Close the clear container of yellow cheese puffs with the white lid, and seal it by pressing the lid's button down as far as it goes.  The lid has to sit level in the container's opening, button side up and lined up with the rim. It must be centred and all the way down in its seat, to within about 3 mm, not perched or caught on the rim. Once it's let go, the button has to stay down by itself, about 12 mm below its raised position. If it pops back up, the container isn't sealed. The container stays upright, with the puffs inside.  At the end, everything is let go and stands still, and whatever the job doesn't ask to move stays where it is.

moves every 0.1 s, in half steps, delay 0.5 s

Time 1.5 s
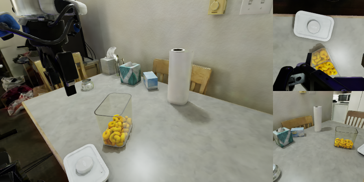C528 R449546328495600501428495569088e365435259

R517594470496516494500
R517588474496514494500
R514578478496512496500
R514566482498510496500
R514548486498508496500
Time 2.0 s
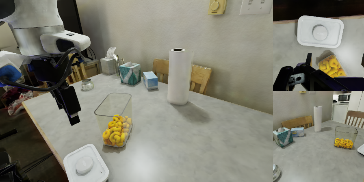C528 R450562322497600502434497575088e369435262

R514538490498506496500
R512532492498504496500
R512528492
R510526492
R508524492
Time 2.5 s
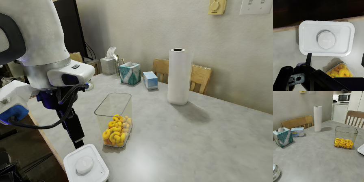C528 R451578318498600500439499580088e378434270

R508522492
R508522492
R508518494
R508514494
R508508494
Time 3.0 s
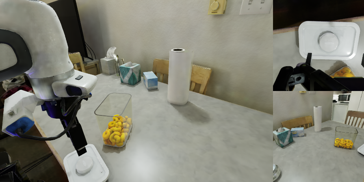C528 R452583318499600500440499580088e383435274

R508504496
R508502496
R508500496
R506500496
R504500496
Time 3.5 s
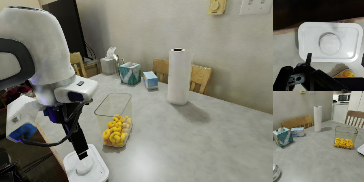C528 R452586318499600499440500580088e385436276

R502502496
hold
hold
hold
hold
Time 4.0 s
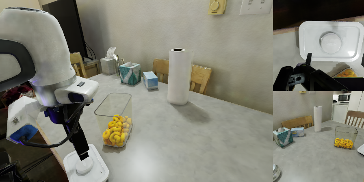C528 R453586317500600500441500581088e386436276

hold
R500518500
R500538498
R498556498
R498562498500502502500
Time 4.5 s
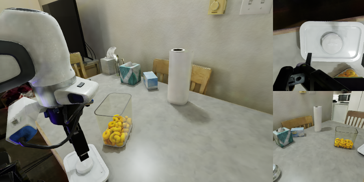C528 R453586317500600500441500581088e387436277

R498560500
R500544502
R502536506
R502528510
R504524512
R504520514
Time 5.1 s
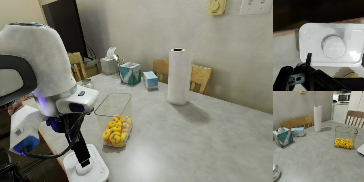C528 R452593316501600499441501581088e391437280

R504520512
R504520512
R506522512
R506516510
R506512510
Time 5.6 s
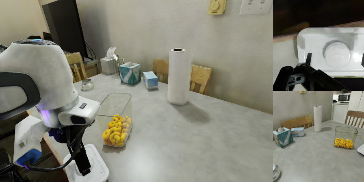C528 R452599315501600499443501582088e397440285

R506506510
R506502510
R506500510
R504500510502498502460
R504500508502498502460
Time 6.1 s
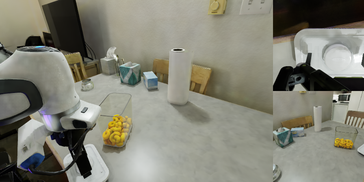C528 R452602315501600499443501582088e400441288

R502502504502498502460
R500502500500498502460
R498502498500500502460
R498500498500500500460
R496500498500500502460
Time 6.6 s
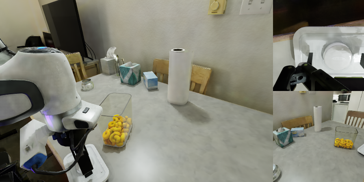C528 R452602316500600500442501582079e400442288

R496500498500500500460
R496500498498500500460
R496500498
R496500498
R496500498
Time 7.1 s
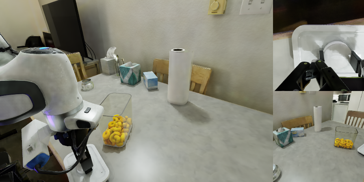C528 R453603317500600500441500581050e401442289

R496500498
hold
R496500498
R496500498
R496500498
R496500498
R496500498
R496500498
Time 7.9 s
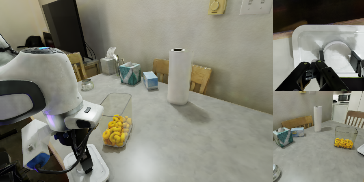C528 R453603317500600500441500581050e401442289

R496500498
R498500498
hold
hold
hold
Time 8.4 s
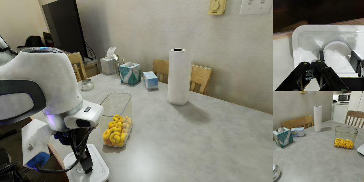C528 R453603317501600500441501581050e400442289

hold
R496472496
R496442494
R496396494
R502354500506500496490
R504322504508516494490
R504352508508516492490
R500350506508528490490
R502348506506536490490
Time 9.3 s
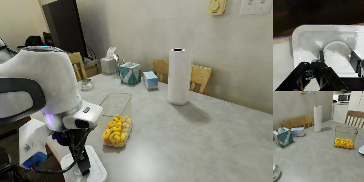C528 R451600314497600496441501581050e396440284

R508336506506546492490
R529332535506550490490
R551334561504552490490
R547380559504536492490
R552422573504532494490
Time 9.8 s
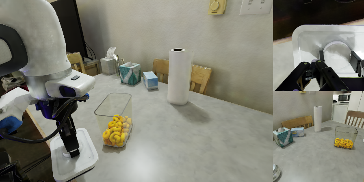C528 R450576314496600497452501588050e377435268

R556456585504530496490
R562470597504534498490
R556478587504526500490
R560488595506526502490
R564496599506528502490
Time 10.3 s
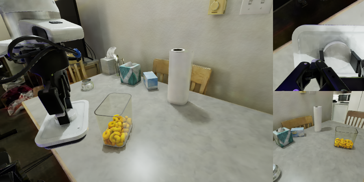C528 R453553318499600498477502597050e366435260

R570498610506532502490
R560498597506526500490
R562500603506526500490
R560500603508526500490
R558498603508526500490
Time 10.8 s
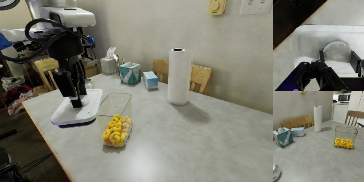C528 R460551328500600497493503600050e371434266

R554496599508522500490
R542494585508516500490
R536492577508512502490
R530490571508510502490
R527488567510508502490
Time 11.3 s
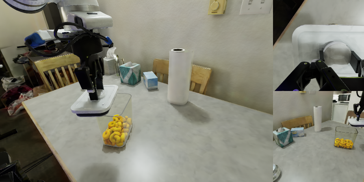C528 R468553339500600496511504599050e382435276

R523488564510506502490
R519488562510506502490
R517488560508504500490
R517488560508504500490
R515486560508504500490
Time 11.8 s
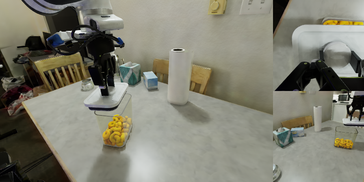C528 R474555347500600496520504598050e389437282

R513486552508502502490
R511486546508502502490
R509484542508500500490
R509484542510500500490
R507484540510500500490
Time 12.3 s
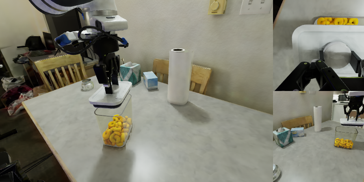C528 R476556351500600496524503597050e392438285

R507484540510500500490
R507486536508500500490
R505492524
R504498512
hold
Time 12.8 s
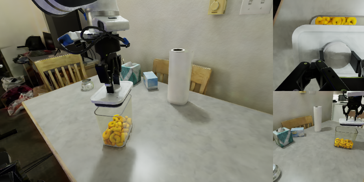C528 R477556352500600496524504597050e393439286

R502502496
R502502496
R502500496
hold
hold
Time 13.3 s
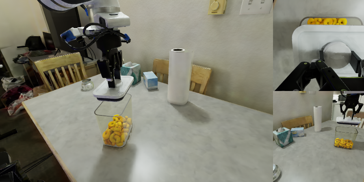C528 R478553357500600500525500597050e394439287

hold
hold
hold
R488520502
R478540502
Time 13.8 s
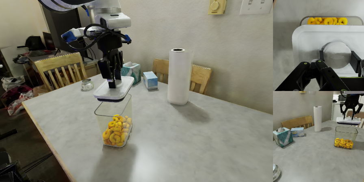C528 R478554357500600500525500597050e394439287

R478558502
R480566502
R488552500
R492542500
R496534502
R496530502
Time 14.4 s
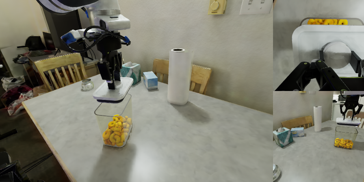C528 R476557357499600500523500597050e395440287

R496530502
R496528502
R496528500
R496526500
R496526500
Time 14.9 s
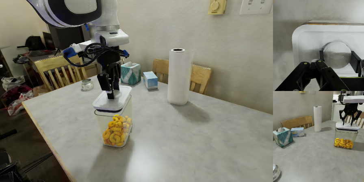C528 R475565357499600500523500597050e397441290

R496522500
R496516500
R496510500
R496506500
R496506500
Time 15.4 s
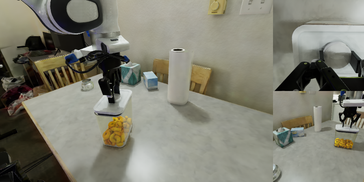C528 R475568357499600500523500597050e398442291

R496504500
R496504500
R496504500
R496504498
R496504498
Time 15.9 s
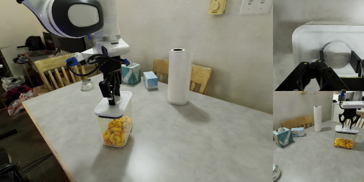C528 R475570357499600500523500597050e399442291

R496504498
R496504498
R498504498
R498504498
R498504498
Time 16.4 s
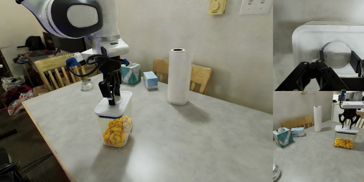C528 R475570358500600501524500597050e399442291

R498500498
R498496498
R498486498498500500526
R498474498498500502526
R498468498498498502526
R500462496498498502518
R502464494498498502509
R502468492
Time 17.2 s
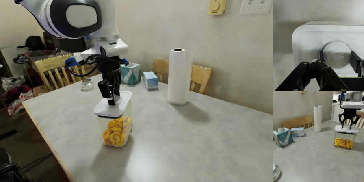C528 R475570358500600501525499597050e398442291

R500474490
R500480490
R500480490498498504460
R502482492498498502460
R502484492498498502460
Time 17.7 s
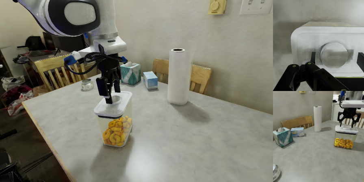C528 R474569359501600501525499597075e398441291

R502486492498498502460
R504488492498498502460
R506490496500498502460
R506494498500498500467
R506498500500498500477
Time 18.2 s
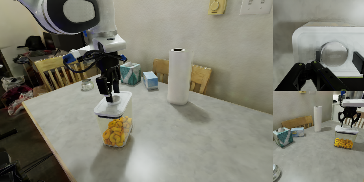C528 R474568359501600501525499597057e397441290

R504502500500498500486
R504502500
R502504500
R502504502
R500504502
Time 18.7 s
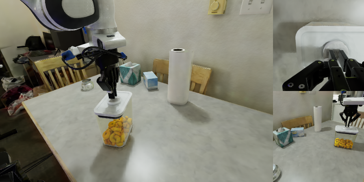C528 R474565358500600500525500597004e396441289

R500504502
R500504502
R500504502
R500504502
R500504502
